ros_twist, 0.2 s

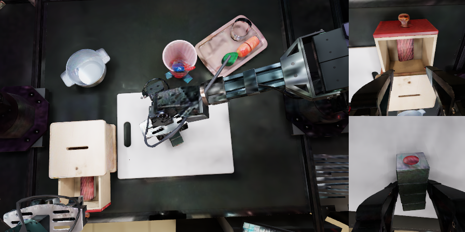R -67 -15 32, -16 -9 -98, 35 -93 2, 39. L -234 237 156, 8 1 -100, -2 100 1, 45. Camera -134 -23 712, 17 0 -99, -5 -100 -1

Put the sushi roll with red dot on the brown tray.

right_twist: {linear: {x: -0.001, y: 0.000, z: -0.003}, angular: {x: 0.00, y: 0.00, z: 0.00}}
right_gripper: {position: 0.027}
left_twist: {linear: {x: -0.002, y: 0.006, z: -0.003}, angular: {x: 0.00, y: 0.01, z: -0.01}}
left_gripper: {position: 0.045}
